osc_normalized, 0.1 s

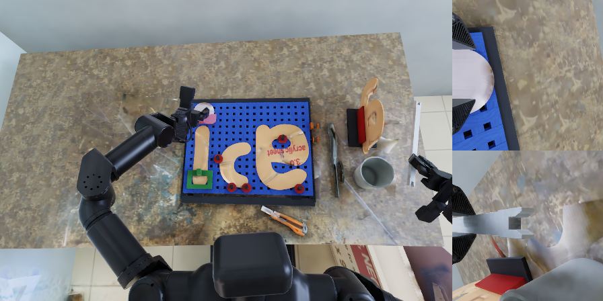R 399 -609 118, 73 2 -68, 24 93 28, 20. L 648 207 75, 62 -13 -78, -25 -97 -4, 57. Camera 145 -14 1127, 28 9 -95, 1 -100 -9

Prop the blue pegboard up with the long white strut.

[0.002, 0.079, 0.147, 0.164, -0.042, -0.068, 1.00, -0.024, 0.040, 0.026, 0.041, 0.015, -0.100, 0.19]
